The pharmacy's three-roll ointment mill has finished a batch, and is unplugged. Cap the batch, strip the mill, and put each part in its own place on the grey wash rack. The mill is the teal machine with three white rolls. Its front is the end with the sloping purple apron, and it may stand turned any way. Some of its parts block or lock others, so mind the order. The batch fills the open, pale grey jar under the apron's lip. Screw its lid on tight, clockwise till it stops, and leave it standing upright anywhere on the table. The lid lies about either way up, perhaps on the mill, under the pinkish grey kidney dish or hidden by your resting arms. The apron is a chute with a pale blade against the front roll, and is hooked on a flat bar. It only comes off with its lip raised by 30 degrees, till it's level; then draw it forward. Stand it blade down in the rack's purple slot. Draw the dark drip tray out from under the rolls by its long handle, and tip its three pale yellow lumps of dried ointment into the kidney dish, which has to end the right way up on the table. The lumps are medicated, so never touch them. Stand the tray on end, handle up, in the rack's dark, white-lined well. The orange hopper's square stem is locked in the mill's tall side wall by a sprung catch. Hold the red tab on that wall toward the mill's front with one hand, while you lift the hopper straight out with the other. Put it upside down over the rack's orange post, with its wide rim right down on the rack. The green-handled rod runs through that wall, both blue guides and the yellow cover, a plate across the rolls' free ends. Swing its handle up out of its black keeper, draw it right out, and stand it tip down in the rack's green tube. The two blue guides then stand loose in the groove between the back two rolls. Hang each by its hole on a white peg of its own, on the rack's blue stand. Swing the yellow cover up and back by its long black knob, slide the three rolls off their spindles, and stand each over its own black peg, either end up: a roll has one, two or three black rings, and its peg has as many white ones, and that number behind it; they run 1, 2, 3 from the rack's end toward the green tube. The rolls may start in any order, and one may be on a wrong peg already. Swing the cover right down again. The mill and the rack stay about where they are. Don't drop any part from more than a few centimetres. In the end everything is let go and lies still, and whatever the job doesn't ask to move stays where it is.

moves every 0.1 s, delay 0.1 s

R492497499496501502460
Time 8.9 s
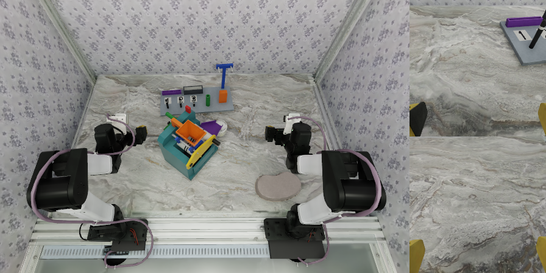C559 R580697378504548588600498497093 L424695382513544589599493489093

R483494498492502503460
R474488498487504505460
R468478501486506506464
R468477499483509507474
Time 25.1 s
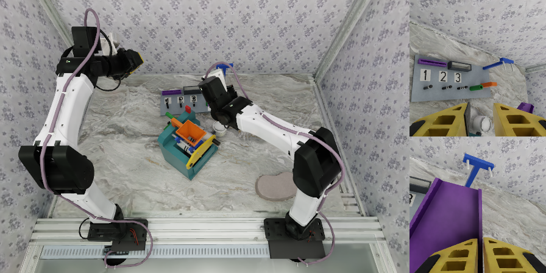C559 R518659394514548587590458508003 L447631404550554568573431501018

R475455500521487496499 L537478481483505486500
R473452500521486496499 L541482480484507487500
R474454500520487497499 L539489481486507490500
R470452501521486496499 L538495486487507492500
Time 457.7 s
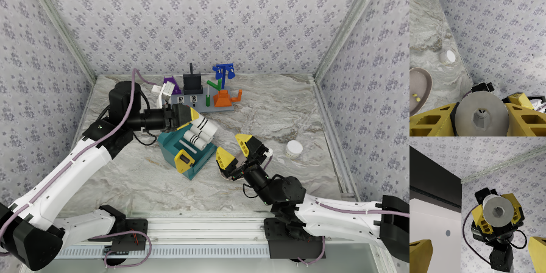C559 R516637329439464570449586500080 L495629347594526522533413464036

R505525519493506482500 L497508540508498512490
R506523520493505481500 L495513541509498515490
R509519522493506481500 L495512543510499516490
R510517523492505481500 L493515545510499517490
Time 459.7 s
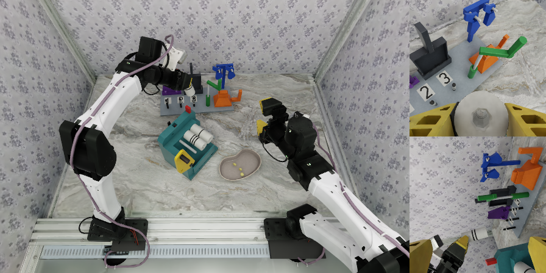C559 R546650365468526591510596475080 L482654405555566550577483438036

R522514523492507482500 L472540535512501515490
R516511516493505486500 L479534526509501511490
R519511516493506485500 L483533522506501509490
R520510517493507485500 L487530518505501507490
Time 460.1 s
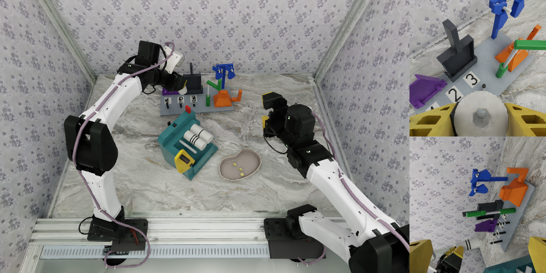C559 R550652370475535590519593469080 L476661412548568556577497437036

R522509519494507485500 L488530517504501506490
R520510517494507486500 L487531516503500506490
R518510513494506488500 L487529514502500505490
R513508508495505490500 L490528512501500504490
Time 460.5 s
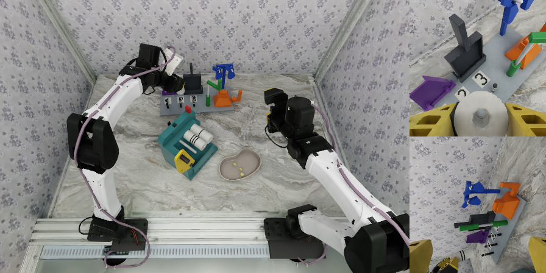C559 R554653375482540590525590465080 L474665414545568558577504436036

R511506505496504492500 L492527509
R509506503497503493500 L493528508
R508505503497503494500 L494529508498500501490
R507505504497503494500 L494529508
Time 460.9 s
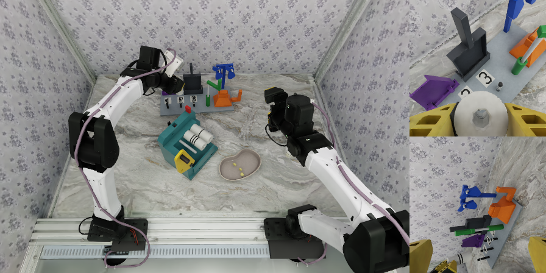C559 R555653376484541590527589464080 L473668415545568558576505435036

R507505504497503495500 L494527508
R506505503497502496500 L494522507
R505504501498501497500 L495519506
R503502500 L495518505
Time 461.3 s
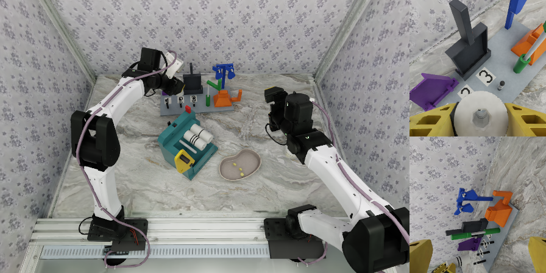C559 R556654376487543589529588462080 L473670416544569558576505435036

L495519505
L495517504
L497511502
L500503500
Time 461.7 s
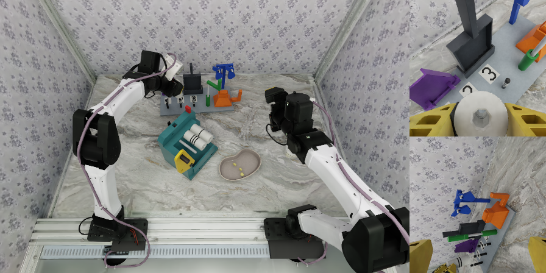C559 R557655376488544589531587461080 L472674417543570557577505436036

L502497500
L503496500
L502497499
L502498498
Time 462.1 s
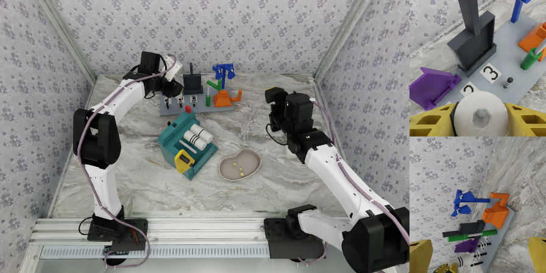C559 R557655376488544589531587461080 L471675418543569557577505436036

L502498498
L501498499
L501498499
L501498499
L501498499
L501498499
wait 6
L501503499499500501490
L502506499
L502509499498500501490
L502512499
L502514499497500501490
L503517499497501501490
L504518500497501501490
L503518500497501501490
L503518500497501501490
L504517500497501501490
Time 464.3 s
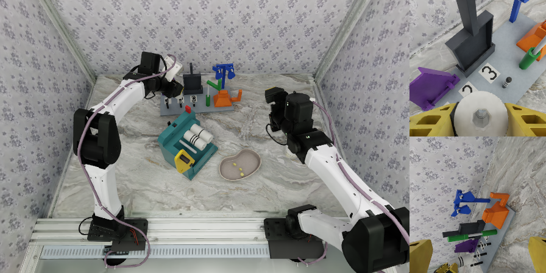C559 R557655376488544589531587461080 L472675417544570557576504435036

L504517500497501501490
L504517500497501501490
L503514500
L503507499
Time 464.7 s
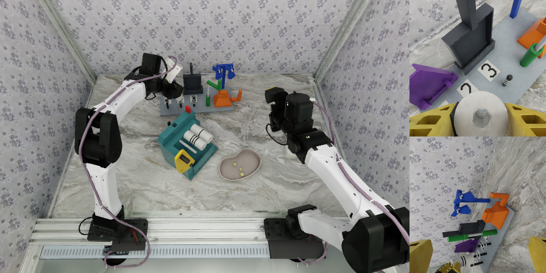C559 R557655376488544589531587461080 L472679417544572555576503435036

L502501499
L501499500
L501499500
hold
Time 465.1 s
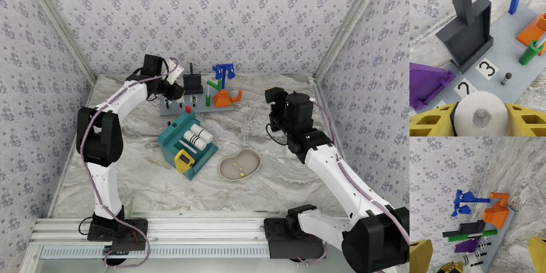C559 R557655376488544589531587461080 L473680417544572554576503435036

hold
L500504500499500501490
L500509500
L499516501497499501490
L498523502496499501490
L497529502495499501490
L496532501494499501490
L496528501495499501490
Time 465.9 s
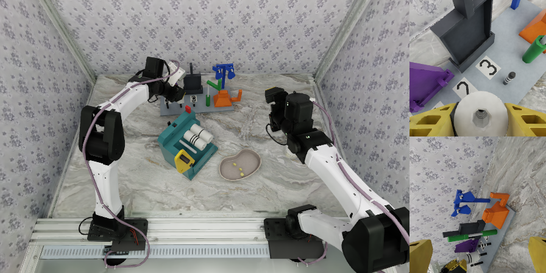C559 R557655376488544589530587461080 L473685418543573553575503435036

L496518500496499501490
L496515500496498501490
L496514500496498501490
L496515501496498501490
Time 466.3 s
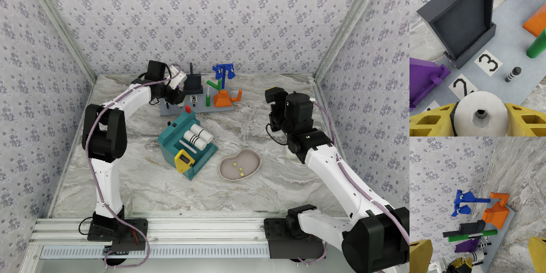C559 R557655376488544589530587461080 L473690419543574552575502434036

L496516501496498501490
L496515501496498501490
L496513501497498501490
L496510501497499500490
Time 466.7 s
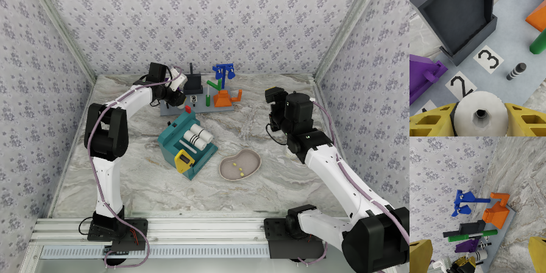C559 R557655376488544589530587461080 L473694419542575550575501434036

L496507501497499500490
L496505501
L496504501
L496503501
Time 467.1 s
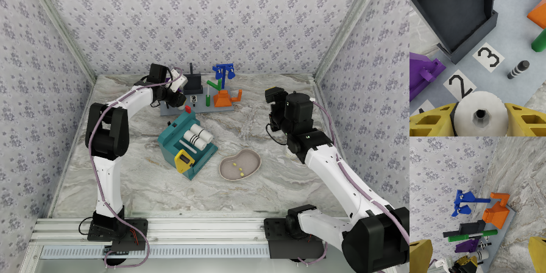C559 R557655376488544589530587461080 L473695419542576550575501434036

L496502501
L497502500
L498501500
hold
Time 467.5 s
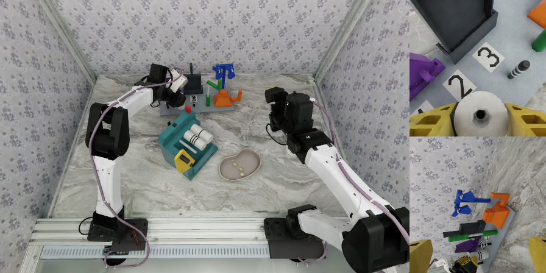C559 R557655376488544589530587461080 L473696419542576549575501434036

hold
L499501499
L499501499
hold
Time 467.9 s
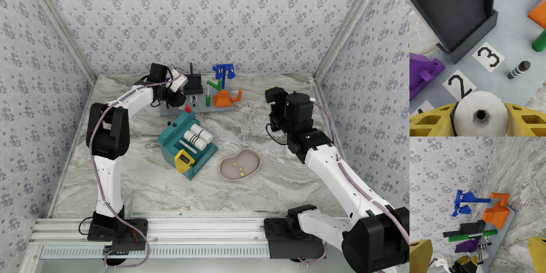C559 R557655376488544589530587461080 L473695419542576549575500434036

hold
L499501499
L499501499
L499501499
L499501499500499500519
L499501499500499500519
L499501499500499500517
L498501499
L499501499
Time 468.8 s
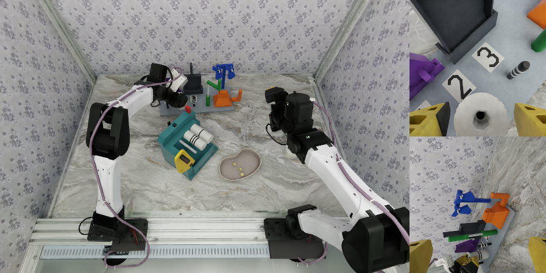C559 R557655376488544589530587461080 L473695419542576549575500434053

L499501499
L494488494
L490474488
L485459484
L483442481
L495432486507501501500
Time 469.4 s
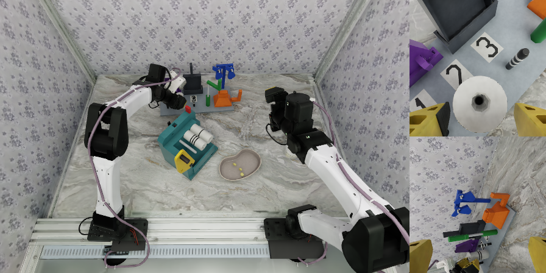C559 R557655376488544589530587461080 L471694416541579546576498436053

L508433488510503502500
L522432489514505505500
L530427491519505508500
L538416487524506510500
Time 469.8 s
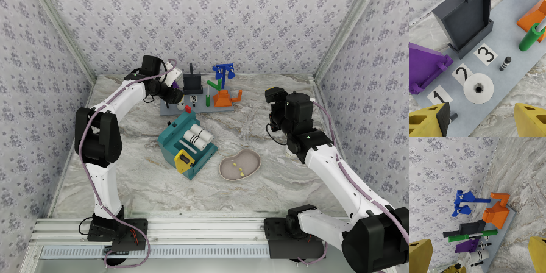C559 R557655376488544589530587461080 L471681413541577550576502435053

L526426491521504508500
L522423491523502508500
L521425487524501510500
L526422480527501513500
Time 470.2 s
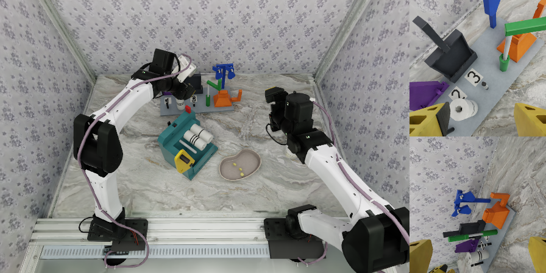C559 R557655376488544589530587461080 L482666409539571559571517432053

L522432482523502510500
L522431479525502510500
L518433478527500511500
L520434473530498514500
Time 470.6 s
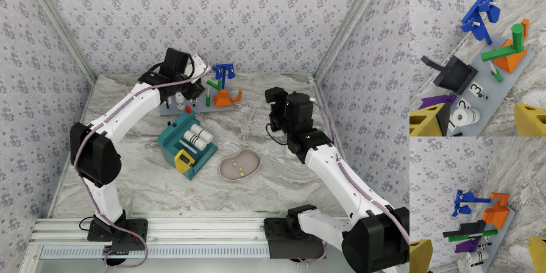C559 R557655376488544589530587461080 L492652402535564569564537433053

L526434466532499514500
L523440466532498513500
L515445470531496512500
L505451480527494509500
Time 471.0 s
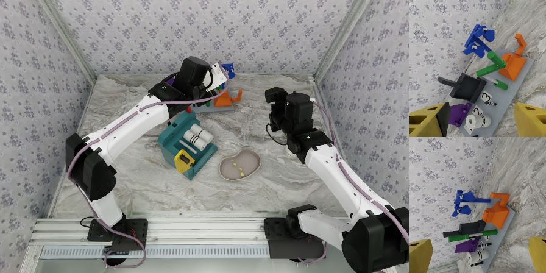C559 R557655376488544589530587461080 L504643389531552580553560440053

L505452479527494507500
L507451474528493506500
L506453474525494505500
L507453470526493504500
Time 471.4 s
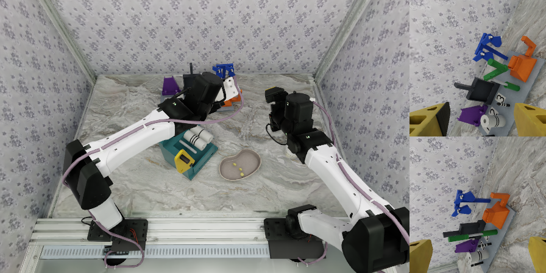C559 R557655376488544589530587461080 L509640382526542587545574450053

L504455468526491503500
L501459468525491502500
L501463464524490501500
L498466463523489499500
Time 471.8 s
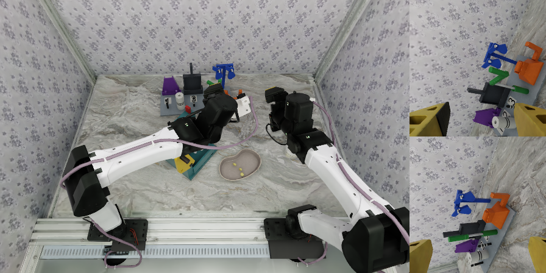C559 R557655376488544589530587461080 L515638371522529593537586464053

L497469459523488499500
L495476459520487498500
L491483461518487497500
L489491463515486497500
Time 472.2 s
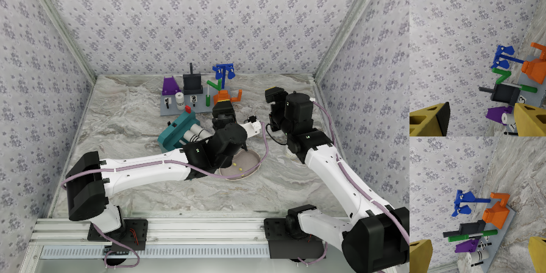C559 R557655376488544589530587461080 L519639357517513598531593483053

L487490475511488496500
L487498478509489496500
L487510479507489498500
L489525474506490501500
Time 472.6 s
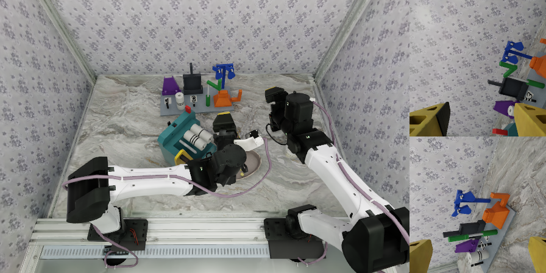C559 R557655376488544589530587461080 L517641350510504599532595493053

L493519478504492501500
L489519480503493501500
L485518482503493500500
L483527479503493502500
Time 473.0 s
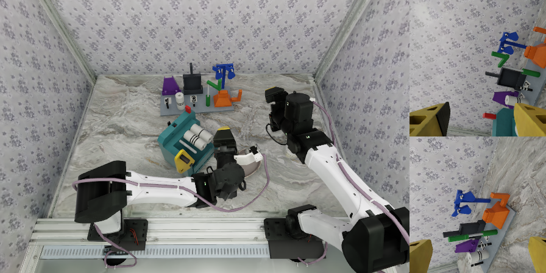C559 R557655376488544589530587461080 L516650344507502600526596496053

L487523483502494502500
L485523484502494503500
L481522485501495503500
L478530483501495504500
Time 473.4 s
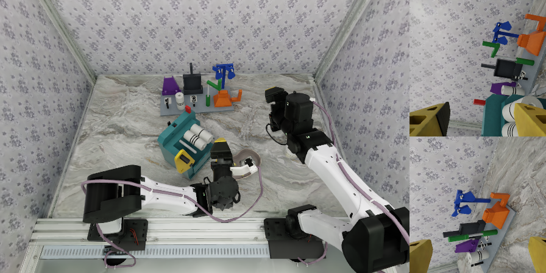C559 R557655376488544589530587461080 L513660340505501600519598498053

L483523486501496504500
L480523488501496504500
L476522488501496505500
L473525488501496506500
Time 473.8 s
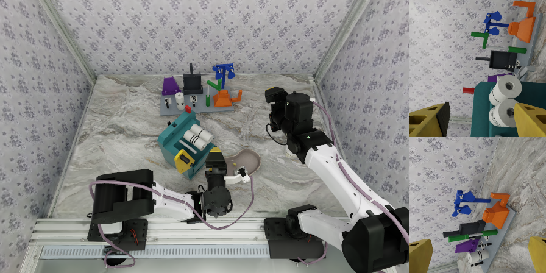C559 R557655376488544589530587461080 L507671337503501600510599499053

L480519489500496504500
L482514494501496503500
L483509498501496501500
L481512499501496503500
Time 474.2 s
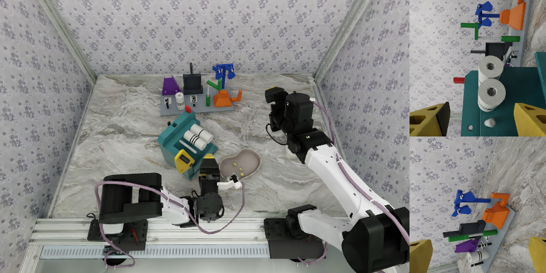C559 R557655376488544589530587461080 L502678335503500600503600499053

L482511500500496503500
L486505500500497501500
L490501503501497499500
L492499506501497498500
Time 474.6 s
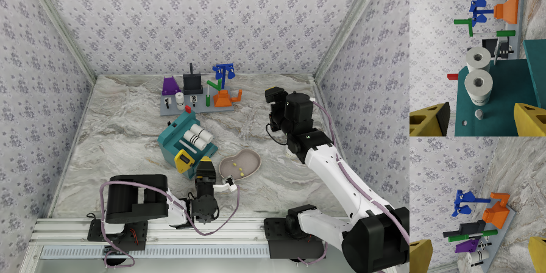C559 R557655376488544589530587461080 L500681335503501600498600499053

L493499509501497498500
L494498510
L497498510
L498498507
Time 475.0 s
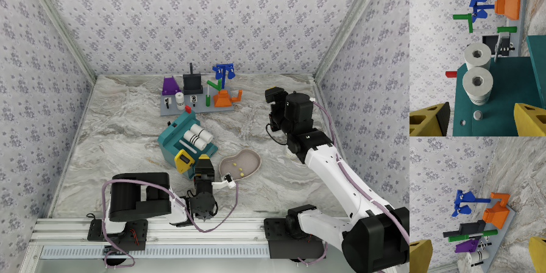C559 R557655376488544589530587461080 L498681338500500600499600500053

L499498504
L500497502
L500497501
L499497501
